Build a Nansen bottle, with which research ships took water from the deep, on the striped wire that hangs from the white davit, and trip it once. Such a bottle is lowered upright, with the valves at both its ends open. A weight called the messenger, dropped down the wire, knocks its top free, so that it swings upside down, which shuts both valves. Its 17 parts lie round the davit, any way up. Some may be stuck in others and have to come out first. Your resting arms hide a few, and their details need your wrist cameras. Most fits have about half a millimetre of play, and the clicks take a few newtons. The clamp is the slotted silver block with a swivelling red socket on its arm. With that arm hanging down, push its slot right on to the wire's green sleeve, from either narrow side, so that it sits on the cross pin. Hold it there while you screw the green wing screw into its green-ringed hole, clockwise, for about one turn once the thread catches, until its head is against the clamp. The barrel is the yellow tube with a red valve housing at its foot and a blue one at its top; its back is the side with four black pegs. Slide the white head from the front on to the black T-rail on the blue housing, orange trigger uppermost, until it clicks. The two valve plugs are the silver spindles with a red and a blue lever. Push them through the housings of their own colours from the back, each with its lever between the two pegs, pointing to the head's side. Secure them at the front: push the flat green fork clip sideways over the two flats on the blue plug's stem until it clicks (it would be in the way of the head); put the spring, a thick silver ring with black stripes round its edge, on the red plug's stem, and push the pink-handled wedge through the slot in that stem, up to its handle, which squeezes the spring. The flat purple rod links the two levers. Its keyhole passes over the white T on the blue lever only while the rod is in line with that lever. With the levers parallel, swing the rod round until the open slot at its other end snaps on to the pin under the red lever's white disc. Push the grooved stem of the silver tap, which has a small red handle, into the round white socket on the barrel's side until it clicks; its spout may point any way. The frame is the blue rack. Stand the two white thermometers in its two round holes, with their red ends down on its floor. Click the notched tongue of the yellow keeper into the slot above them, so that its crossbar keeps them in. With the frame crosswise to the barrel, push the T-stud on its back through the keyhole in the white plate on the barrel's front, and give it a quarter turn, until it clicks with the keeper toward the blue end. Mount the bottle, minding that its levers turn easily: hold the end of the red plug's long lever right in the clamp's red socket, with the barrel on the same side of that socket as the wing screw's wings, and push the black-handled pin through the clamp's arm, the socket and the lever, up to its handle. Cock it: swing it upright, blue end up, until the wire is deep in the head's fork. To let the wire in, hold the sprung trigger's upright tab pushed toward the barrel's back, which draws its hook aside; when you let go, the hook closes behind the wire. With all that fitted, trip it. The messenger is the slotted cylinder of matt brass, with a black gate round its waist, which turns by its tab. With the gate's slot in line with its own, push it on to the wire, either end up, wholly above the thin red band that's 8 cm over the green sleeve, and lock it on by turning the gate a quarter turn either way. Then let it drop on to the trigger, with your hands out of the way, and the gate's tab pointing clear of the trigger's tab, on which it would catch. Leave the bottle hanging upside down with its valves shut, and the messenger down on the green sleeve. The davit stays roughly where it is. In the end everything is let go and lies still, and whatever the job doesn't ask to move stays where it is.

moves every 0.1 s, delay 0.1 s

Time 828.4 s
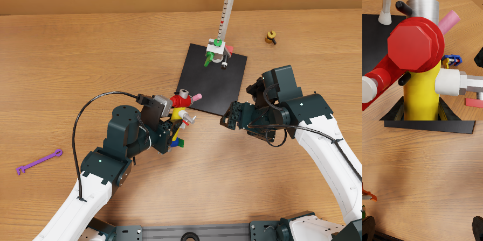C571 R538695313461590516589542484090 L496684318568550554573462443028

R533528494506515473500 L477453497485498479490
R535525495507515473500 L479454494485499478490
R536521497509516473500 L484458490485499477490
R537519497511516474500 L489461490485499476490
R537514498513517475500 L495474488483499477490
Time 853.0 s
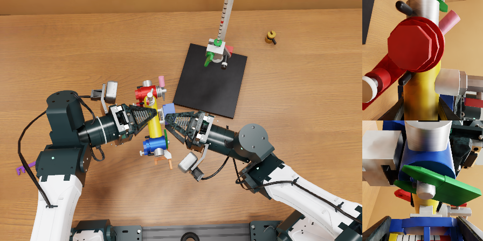C571 R493663305405497531503400499059 L487663311589524539527404499028

R501494494478496498490 L506498495500504498490
R501493494477495499490 L505497495500504498490
R502494496476496499490 L503498497501502499490
R502495498475498499490 L501499499502501500490
R502498499474499499490 L500499499
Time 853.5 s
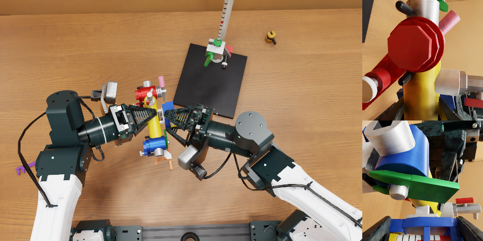C571 R493661305405512528496404528059 L487663311589524538526403501028

R502501501473499498490 L500499499502500500490
R503501502473499498490
R504501503474500498490 L500499500
R503501502474500498490
R503500501473499498490 L500499499
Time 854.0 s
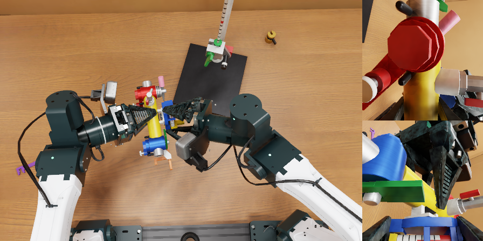C571 R493660306406526522490418556059 L487663311589524538525403501028

R503500502473499499490
R503500502473499499490
R503500502474500499490
R503500501474500498490 L501499499
R503500502473499498490
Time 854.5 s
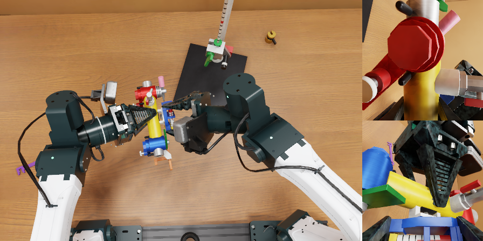C571 R492659307408537512486440579059 L487663311589524538525403501028

R503500502473499499490
R503501502473499499490
R503501502473500498490
R503500502473500498490
R503500502474500499490
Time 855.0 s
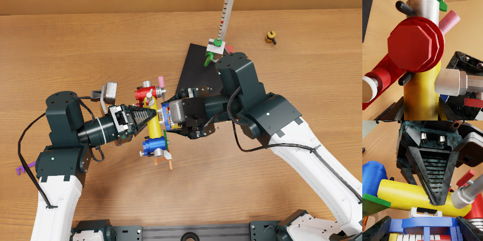C571 R492658308410544497482470594059 L487663311589523538525403500028

R503501502477500499490
R503501502479500500490
R503501501485500501490
R503501501490500502490
R504501500493500502490
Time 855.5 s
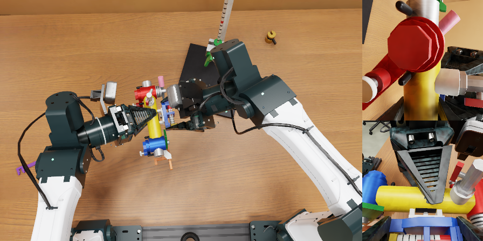C571 R492658308412546489481488598059 L487663311589524539526403499028

R503501500494500502490
R503501500494500502490
R503501500495500502490
R503501500495500502490
R503501500495500502490
R503501500495500502490
R503501500495500502490
R503501500495501501490
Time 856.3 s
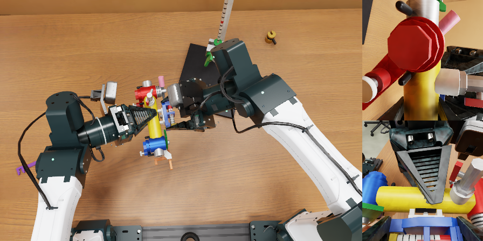C571 R492658308411545487481490598059 L487662311589523539526403499028

R503501500496501501490
R502502500
R502502500
R502502500
R502502500
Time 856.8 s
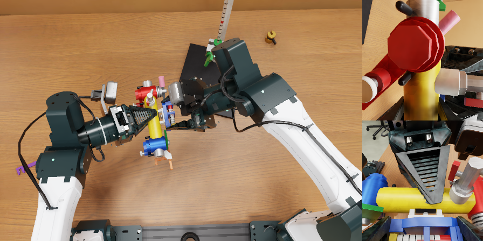C571 R492658308411544487482493598059 L487662311589523539526403499028

R502502500
R502502500
R502502500
R502502500
R502502500
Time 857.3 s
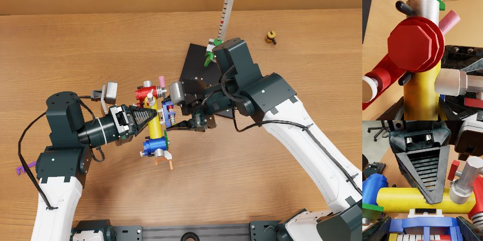C571 R493658308411543486482494598059 L487662310589523538526403499028

R501502500
R501502501
R501502501
R501502501
R502502499
R504502497500500500490
R504502497500500500514
R503501498501501500509
